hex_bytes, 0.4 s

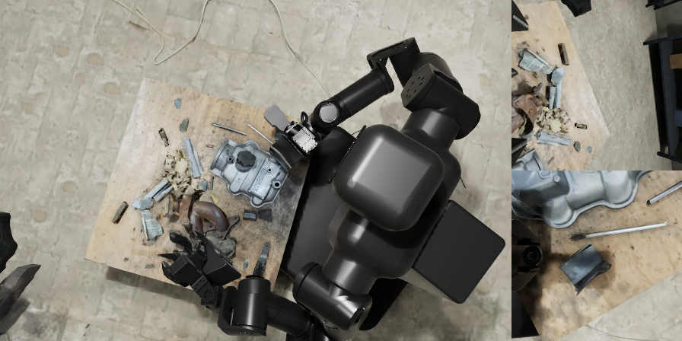R 127 1414 210, 0 100 0, 73 0 68, 20. L -204 1199 -83, -57 59 57, 72 2 70, 105. Camera 1472, 0 100 10, 100 0 0

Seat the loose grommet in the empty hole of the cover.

6FB5BC7357F6801647FFF800800800800800800000
